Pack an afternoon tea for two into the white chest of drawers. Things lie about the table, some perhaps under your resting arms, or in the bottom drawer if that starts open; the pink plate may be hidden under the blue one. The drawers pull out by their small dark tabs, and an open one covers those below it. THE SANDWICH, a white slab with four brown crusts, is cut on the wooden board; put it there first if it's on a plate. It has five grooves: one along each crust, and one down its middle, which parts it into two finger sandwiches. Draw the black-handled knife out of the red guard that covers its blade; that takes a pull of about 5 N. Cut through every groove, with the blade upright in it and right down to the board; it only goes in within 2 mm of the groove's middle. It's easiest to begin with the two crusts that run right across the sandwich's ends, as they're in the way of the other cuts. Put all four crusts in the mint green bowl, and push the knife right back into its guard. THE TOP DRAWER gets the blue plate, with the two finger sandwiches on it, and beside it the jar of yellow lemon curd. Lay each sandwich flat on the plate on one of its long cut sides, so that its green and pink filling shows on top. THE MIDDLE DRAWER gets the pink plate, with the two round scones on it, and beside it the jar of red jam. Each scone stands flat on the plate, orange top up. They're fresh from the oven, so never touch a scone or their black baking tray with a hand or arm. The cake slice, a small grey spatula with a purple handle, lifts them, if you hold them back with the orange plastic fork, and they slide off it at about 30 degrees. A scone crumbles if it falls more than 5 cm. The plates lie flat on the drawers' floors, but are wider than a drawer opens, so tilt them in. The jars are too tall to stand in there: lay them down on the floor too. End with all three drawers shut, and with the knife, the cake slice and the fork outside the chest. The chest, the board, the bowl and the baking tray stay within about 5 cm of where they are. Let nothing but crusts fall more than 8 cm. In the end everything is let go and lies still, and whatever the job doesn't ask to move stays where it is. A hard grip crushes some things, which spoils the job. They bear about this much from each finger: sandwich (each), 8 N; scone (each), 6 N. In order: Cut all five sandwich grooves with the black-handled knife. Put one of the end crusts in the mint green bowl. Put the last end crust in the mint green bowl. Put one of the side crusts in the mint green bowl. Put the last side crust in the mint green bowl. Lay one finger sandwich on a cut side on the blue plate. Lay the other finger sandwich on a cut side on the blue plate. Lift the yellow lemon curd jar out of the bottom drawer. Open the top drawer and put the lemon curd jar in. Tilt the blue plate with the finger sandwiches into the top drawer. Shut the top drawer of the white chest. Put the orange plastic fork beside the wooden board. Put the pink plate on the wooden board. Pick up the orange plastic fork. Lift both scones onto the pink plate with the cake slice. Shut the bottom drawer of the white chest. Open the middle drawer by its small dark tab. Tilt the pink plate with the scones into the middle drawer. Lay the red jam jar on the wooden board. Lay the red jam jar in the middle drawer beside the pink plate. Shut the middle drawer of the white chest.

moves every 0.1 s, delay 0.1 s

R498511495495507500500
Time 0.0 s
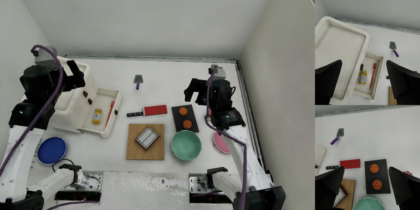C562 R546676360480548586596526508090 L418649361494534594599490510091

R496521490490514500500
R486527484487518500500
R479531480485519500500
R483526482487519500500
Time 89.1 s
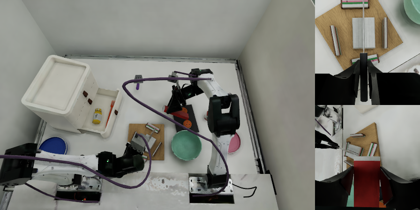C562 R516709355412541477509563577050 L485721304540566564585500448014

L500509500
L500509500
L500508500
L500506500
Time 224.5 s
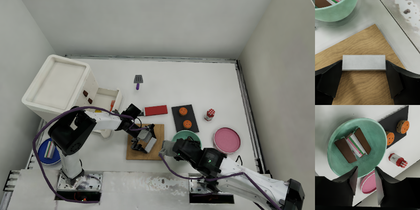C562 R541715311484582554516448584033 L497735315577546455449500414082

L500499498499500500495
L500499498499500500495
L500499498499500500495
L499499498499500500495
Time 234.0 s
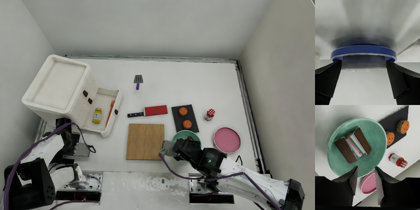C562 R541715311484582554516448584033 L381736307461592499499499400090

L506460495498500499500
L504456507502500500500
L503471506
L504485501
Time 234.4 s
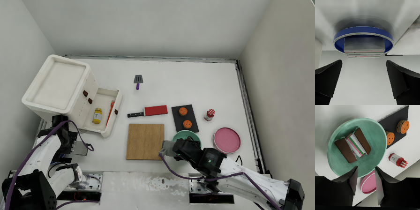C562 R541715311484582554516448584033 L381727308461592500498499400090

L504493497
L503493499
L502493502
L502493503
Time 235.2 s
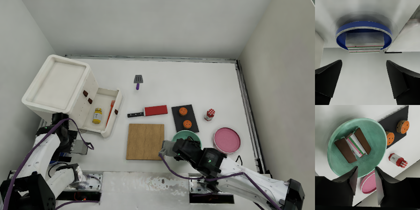C562 R541715311484582554516448584033 L382724308462592499498498400090

hold
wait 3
L503479487494498499495
L506459475489496499495
L513443483491494500495
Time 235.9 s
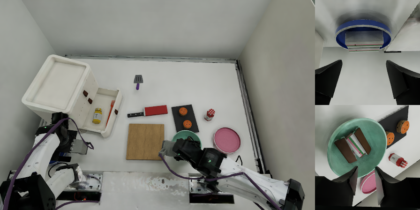C562 R541715311484582554516448584033 L382721307462592498500498400088

L520441491494493501495
L531463496496493501495
L537483497497492501495
L540498497499492501495
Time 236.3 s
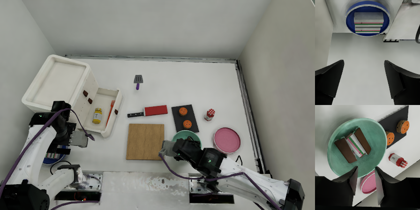C562 R541715311484582554516448584033 L389704310462593498500498400082

L529501496500491501495
L530500499505487500495
L533500500508485498495
L539501502509485497495
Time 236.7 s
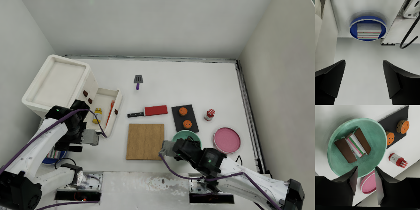C562 R541715311484582554516448584033 L400704311462593498504500400076

L542501505512482494495
L541501507515479493495
L540500512517477492495
L541501518519478491495
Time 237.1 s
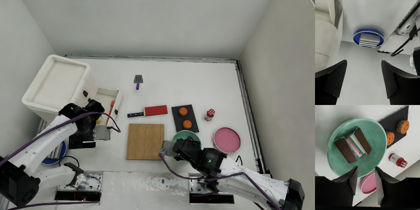C562 R541715311484582554516448584033 L413703313467594505516510402069

L538501524520477490495
L536501529520478490495
L534501533520478489495
L533500536521479489495
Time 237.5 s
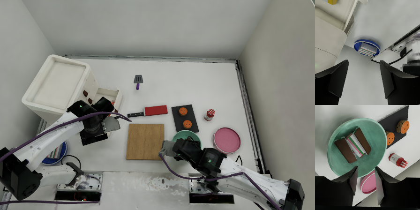C562 R541715311484582554516448584033 L424703319473595514536524410063

L531501538522479489500
L529500539522480490500
L524502540523479490500
L519505540523479491500
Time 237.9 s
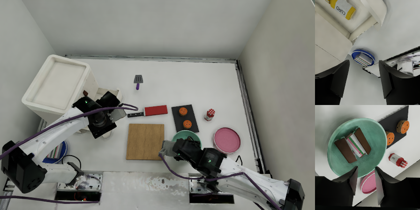C562 R541715311484582554516448584033 L431703326479595523552531421059

L513508539523479490500
L509510539523479490500
L503510538524479489500
L497511537524479489500
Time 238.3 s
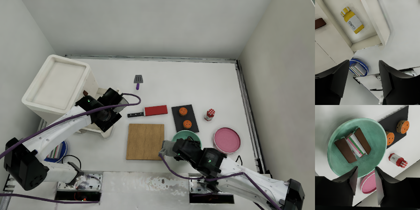C562 R541715311484582554516448584033 L437704335483592536568538437059

L490512536524478489500
L487512537526478488500
L484512536527478488500
L483512536527478488500
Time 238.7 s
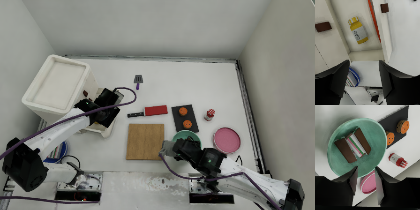C562 R541715311484582554516448584033 L435710343483586549583539460059

L482513536526478489500
L483512535524480490500
L487507529520484492500
L489507523516488495500
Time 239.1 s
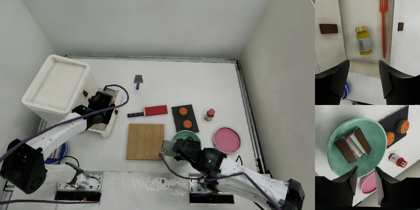C562 R541715311484582554516448584033 L430716349481579559592536482059

L490509517511491498500
L488513512508493500500
L487514509505494501500
L487513507504494501500
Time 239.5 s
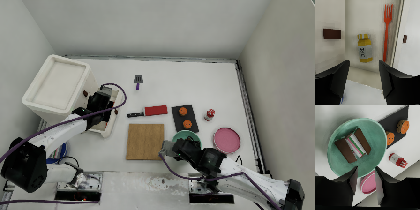C562 R541715311484582554516448584033 L429719353480575563594533490059

L489511507504495501500
L489511506504495501500
L489512505504495501500
L489512504504495501500
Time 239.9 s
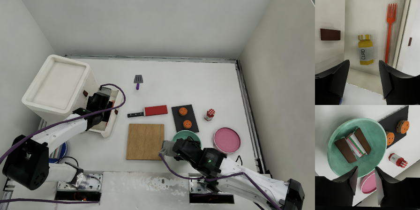C562 R541715311484582554516448584033 L428721353479575563594533492059

L490509504504496501500
L492506504504496501500
L492504505504496501500
L493504504503497501500
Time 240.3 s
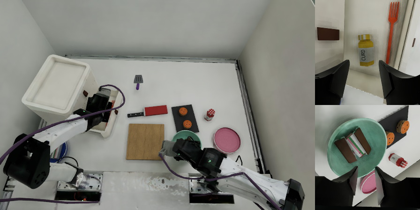C562 R541715311484582554516448584033 L427723353478575562594533493059

L493504504503497502500
L493503503503497502500
L493503503503497502500
L495502502502498501500
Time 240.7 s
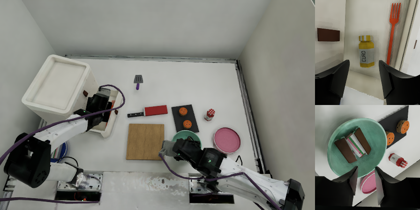C562 R541715311484582554516448584033 L426724354477574563594534494059

L497500502
L499499502
hold
hold
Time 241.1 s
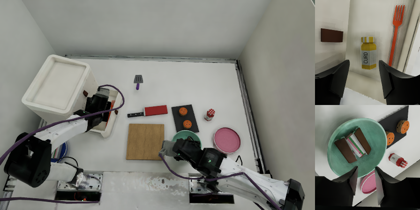C562 R541715311484582554516448584033 L425724355476573564594534497059

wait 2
L500507506501499499500
L500513512503498498500
L500513512503498498500
L500512509503499499500
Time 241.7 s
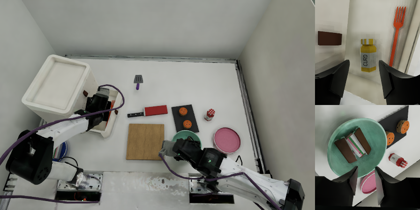C562 R541715311484582554516448584033 L425726356475573564594534498059

L501508507502500499500
L501508508
L500510507
L500511506
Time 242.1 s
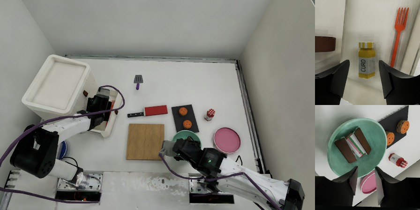C562 R541715311484582554516448584033 L424730358474572564594534499059

L500509506
L501507505
L501506504
L501506502500502500500
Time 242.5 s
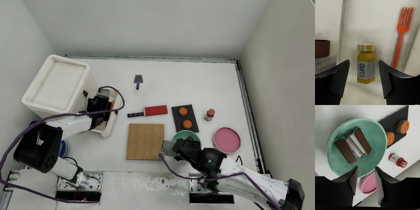C562 R541715311484582554516448584033 L423733359473572564594534501059

L500508500498502500500
L500508500
L501505500
L502503500
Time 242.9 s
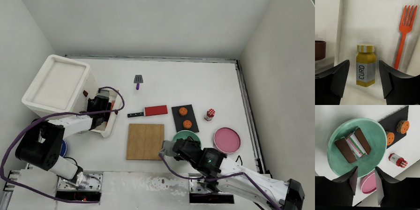C562 R541715311484582554516448584033 L422735359473573563594534501059

L503501501
L503501501
L503501501
L503501500
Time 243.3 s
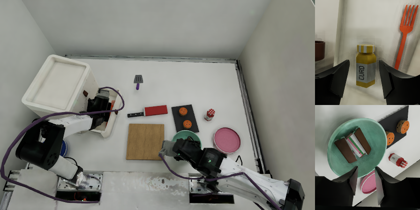C562 R541715311484582554516448584033 L422735359473573563594534501059

L503501500
L503501500
L502501500
hold
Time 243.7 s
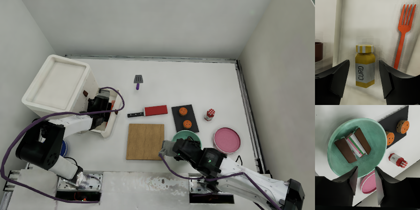C562 R541715311484582554516448584033 L423735359474573563594534499059

hold
L500500500500500500469
L500500500500500500469
L500500500500500500477
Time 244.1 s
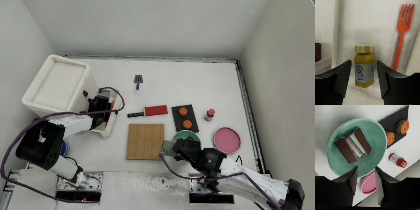C562 R541715311484582554516448584033 L423736359475573563594534498046

L500500500500499500489
L500500500500499500489
L500500500500499500489
L498484493497499501490
L497468486494499502490
L501451482494498503490
L507434486497497502490
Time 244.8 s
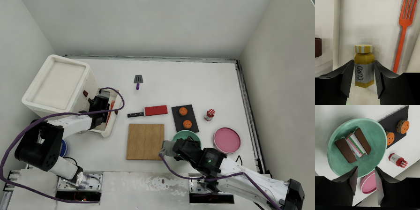C562 R541715311484582554516448584033 L422734356473576559593536496040

L515425491501497501490
L520424490500498502490
L518429491498498503490
L514432494497498504490
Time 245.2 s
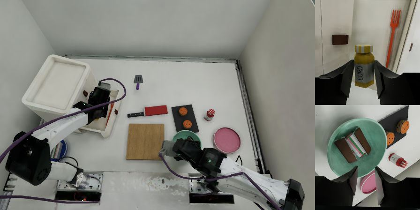C562 R541715311484582554516448584033 L428714356475576560594535496040

L508430498499495502490
L505430500500493501490
L503429503502490498490
L502428505505487495490
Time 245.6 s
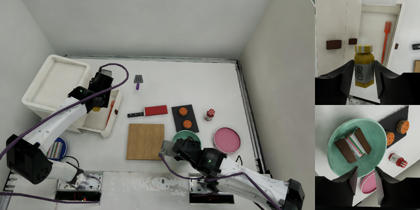C562 R541715311484582554516448584033 L434694359475576560595532498040

L496432510509484491490
L490437514512483488490
L478447513514482486490
L469453512516481485490
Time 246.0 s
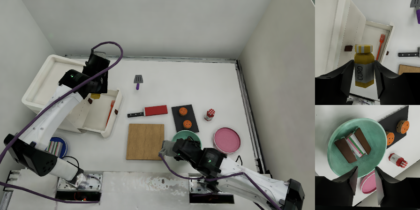C562 R541715311484582554516448584033 L435674365476572565597522511040

L466462509516480483490
L468464508517481481490
L470460509520481480490
L471457511522481479490
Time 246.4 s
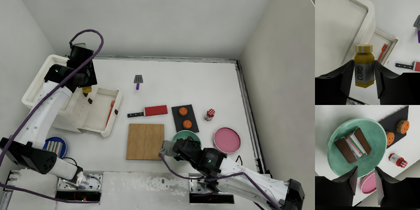C562 R541715311484582554516448584033 L424670368471571565594510531040

L472460515520481480490
L475464517519482482490
L483468515516487486490
L487473514514489488490
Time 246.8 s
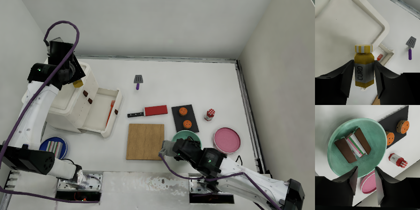C562 R541715311484582554516448584033 L414665371469568566588493548040

L489477513512491489490
L488476513512491490490
L488477513511492492490
L492477511511493493490
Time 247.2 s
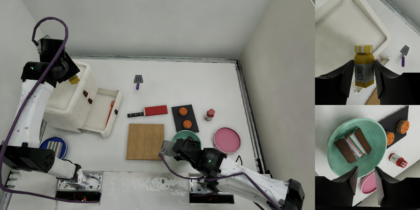C562 R541715311484582554516448584033 L409663374468567567580482557040

L494478510510495495490
L494480508509495496490
L492480507508496497490
L491480507508496497490
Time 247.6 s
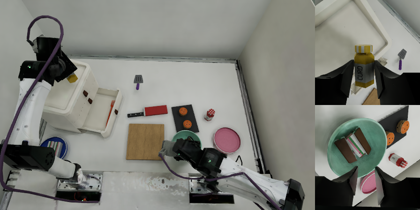C562 R541715311484582554516448584033 L406662375467567566577479560040

L492480507508496497490
L495480506508497498490
L499480506508498498490
L500480505508499498490
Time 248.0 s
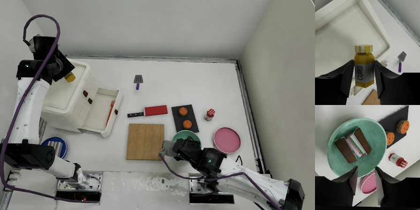C562 R541715311484582554516448584033 L404662375465567566575478562040

L500480505508499498490
L500480505508499499490
L500482505507499499490
L500486503506499499490
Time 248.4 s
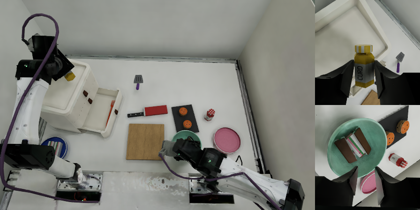C562 R541715311484582554516448584033 L404660376466566567575475562040

L500491501503499500490
L500496499
L500497498
L500499498
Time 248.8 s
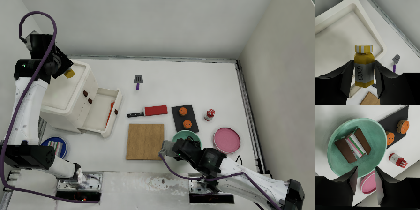C562 R541715311484582554516448584033 L404658377466563570574472561040

L500500498
L500500498
L500500498
L500500498
L500500498
L499500498
L499500498
L499500498
L500500498
L500500498
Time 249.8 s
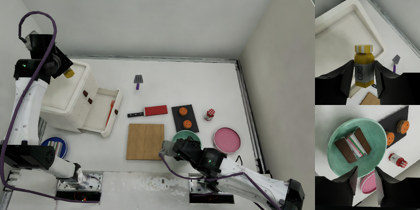C562 R541715311484582554516448584033 L404658377465563570574473562040

hold
R486499504498500504500
R471497508497500509500
R458492512496500513500
R447485516496500518500
R443479518497501521500
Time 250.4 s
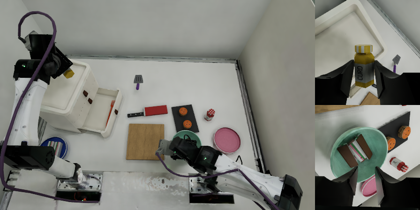C562 R536716312482584551516451586033 L404657377465563569574473562040

R443477519497501523500
R443477519497501522500
R444479518496501521500
R444479519497501521500
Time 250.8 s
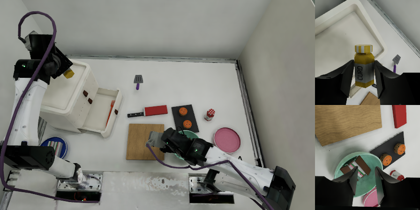C562 R522711317470582548523457587033 L404657377465563569574473562040

R444478519497500521500
R444478520497500521500
R444477522497500521500
R443477522497499522500
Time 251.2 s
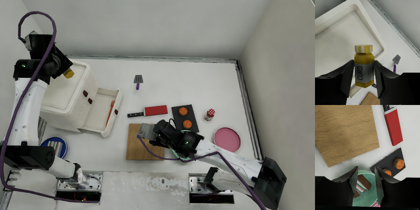C562 R509708322459579546529463589033 L404657377465563569574473562040

R444477523497499522500
R444477523497498521500
R444476523498498521500
R444475524498498521500
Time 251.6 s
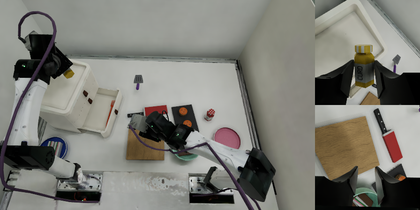C562 R495705327448574543533471590033 L404657377465563569574473562040

R444476524498497522505
R445476525498497522505
R445476526498496522500
R445476526498496522500
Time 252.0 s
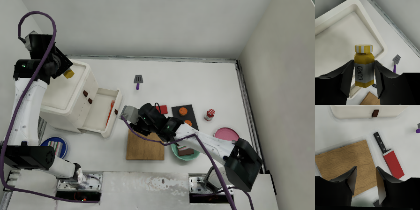C562 R482703333438567540535478591037 L404657377465563569574473562040

R444475526499495522500
R446475526499495522500
R446475526499494522500
R447475527499493523500
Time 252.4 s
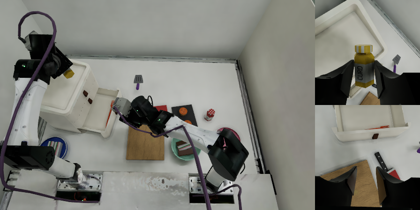C562 R468702340428559536535486593037 L404657377465563569574473562040

R448475528500493523500
R449476528500492523500
R449478528501491523500
R450477527501490523500
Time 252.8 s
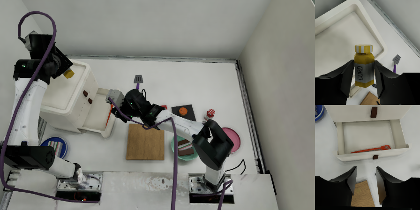C562 R455701348418548531532493594037 L404657377465563569574473562040

R452482528501490523500
R456485528501489522500
R460487526501490521500
R472485519501492517500
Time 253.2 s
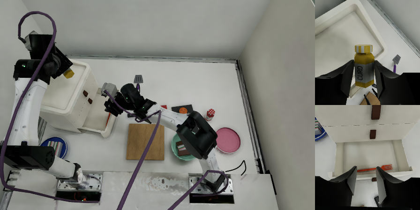C562 R442702356410535525527500596037 L404657377465563569574473562040

R476479514502493514500
R477473510503494512500
R476470511505495512500
R479477510504496510500
